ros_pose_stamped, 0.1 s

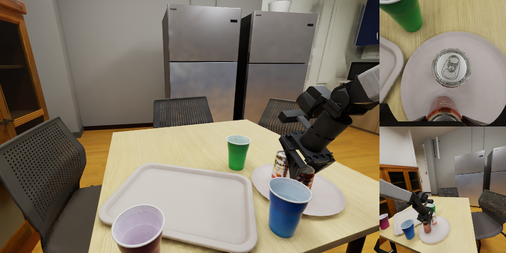R 421 -34 86, 48 -4 -87, -8 -100 0, 53. Camera 104 413 385, 89 -31 -32, -33 -94 0
pose: {position: {x: 0.4211, y: -0.0335, z: 0.0861}, orientation: {x: 0.967, y: -0.040, z: 0.250, w: 0.009}}
gripper: {position: 0.0528}

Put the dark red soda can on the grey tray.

pose: {position: {x: 0.4211, y: -0.0330, z: 0.0907}, orientation: {x: 0.967, y: -0.040, z: 0.250, w: 0.009}}
gripper: {position: 0.0117}
